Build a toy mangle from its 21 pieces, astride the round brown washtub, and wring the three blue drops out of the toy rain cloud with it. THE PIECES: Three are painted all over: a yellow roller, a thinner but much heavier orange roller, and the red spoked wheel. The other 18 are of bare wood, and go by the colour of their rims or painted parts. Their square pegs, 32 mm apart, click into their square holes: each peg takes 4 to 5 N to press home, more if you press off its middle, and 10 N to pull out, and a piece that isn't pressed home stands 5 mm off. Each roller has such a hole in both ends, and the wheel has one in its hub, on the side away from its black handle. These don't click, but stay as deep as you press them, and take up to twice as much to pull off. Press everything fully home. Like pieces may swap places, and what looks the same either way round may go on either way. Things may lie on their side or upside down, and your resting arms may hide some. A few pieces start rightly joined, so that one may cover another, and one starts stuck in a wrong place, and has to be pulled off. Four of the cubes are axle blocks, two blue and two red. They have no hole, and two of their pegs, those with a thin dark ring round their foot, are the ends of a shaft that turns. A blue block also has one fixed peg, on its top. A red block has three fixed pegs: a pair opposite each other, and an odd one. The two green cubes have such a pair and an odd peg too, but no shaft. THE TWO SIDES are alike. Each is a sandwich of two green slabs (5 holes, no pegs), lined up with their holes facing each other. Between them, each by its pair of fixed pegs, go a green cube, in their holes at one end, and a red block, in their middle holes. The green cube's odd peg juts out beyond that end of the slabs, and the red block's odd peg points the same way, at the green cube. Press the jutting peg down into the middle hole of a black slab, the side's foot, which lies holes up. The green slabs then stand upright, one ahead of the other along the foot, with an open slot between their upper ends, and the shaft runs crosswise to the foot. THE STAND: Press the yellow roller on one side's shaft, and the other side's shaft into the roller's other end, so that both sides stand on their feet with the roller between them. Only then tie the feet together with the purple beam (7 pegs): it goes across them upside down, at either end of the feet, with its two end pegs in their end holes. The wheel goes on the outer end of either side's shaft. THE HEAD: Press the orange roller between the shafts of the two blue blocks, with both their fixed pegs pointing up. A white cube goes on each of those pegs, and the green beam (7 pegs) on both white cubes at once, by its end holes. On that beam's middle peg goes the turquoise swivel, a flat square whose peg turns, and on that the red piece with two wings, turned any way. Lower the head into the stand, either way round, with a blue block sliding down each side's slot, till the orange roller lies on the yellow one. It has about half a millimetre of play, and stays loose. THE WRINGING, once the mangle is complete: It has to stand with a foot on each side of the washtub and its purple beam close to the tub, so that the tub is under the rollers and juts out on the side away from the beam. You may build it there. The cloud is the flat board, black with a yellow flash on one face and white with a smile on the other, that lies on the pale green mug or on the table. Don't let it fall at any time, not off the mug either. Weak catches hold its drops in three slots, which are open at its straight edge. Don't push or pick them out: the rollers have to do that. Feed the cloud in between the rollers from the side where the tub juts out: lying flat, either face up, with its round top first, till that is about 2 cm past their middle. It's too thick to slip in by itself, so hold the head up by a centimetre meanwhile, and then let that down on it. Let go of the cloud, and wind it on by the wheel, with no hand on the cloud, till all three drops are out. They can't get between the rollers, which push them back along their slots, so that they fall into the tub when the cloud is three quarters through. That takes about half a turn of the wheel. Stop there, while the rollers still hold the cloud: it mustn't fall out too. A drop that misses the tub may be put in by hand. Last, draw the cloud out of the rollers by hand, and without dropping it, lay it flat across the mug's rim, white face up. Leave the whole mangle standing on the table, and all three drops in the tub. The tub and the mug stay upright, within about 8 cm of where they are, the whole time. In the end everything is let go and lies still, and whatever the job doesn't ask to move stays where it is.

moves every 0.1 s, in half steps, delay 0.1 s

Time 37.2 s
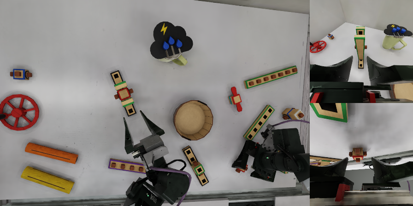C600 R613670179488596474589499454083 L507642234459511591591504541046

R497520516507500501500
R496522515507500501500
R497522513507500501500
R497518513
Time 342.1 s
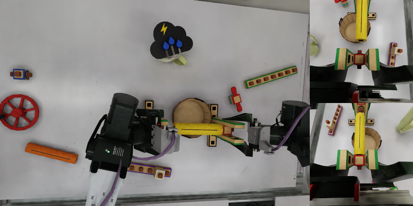C600 R581650220412548501502501600063 L528650223582557498497499400063

R508514494 L537478489500506482490
R508514494 L534480489500506482490
R507514495 L532480490501506483490
R507514495 L527480489501506483490
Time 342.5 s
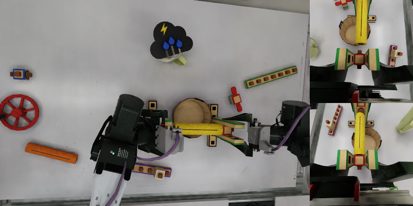C600 R581650220412548501502501600063 L531650223583556498498499400063

R507514495 L523480491501508483490
R508514494 L522480489503508484490
R508514494 L519480490501508486490
R507514495 L519480490501508486490
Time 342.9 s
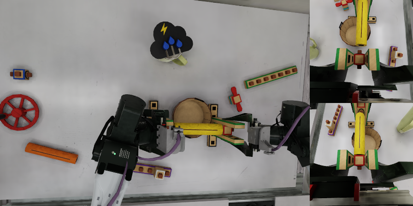C600 R581650220412548501502501600063 L532650223583555498498499400063

R508514494 L519480490501508486490
R507514495 L519480490501508486490
R508514494 L519480490501508486490
R508514494 L519480490501508486490
R507514495 L519480490501508486490
R508514494 L516480490501508486490
R508514494 L515480491500506484490
R507514495 L511480493500506487490
R508514494 L509482495502504488490
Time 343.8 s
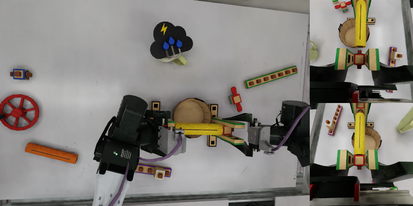C600 R581650220412548501502501600063 L533650222584554497497499400063

R507514495 L508482496500504490490
R507514495 L508482496500504490490
R508514494 L508482496500504490490
R508514494 L508482496500504490490
R507514495 L508482496500504490490
R508514494 L508482496500504490490
R508514494 L508482496500504490490
R507514495 L507482498502504491490
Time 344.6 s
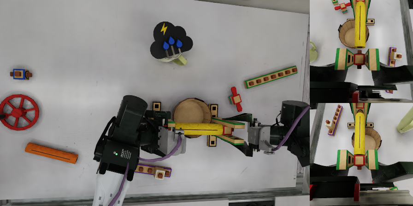C600 R581650220412548501502501600063 L534650222585552496496499400063

R507514495 L504486498502502494490
R508514494 L502488501
R508514494 L500490503
R507514495 L500492503
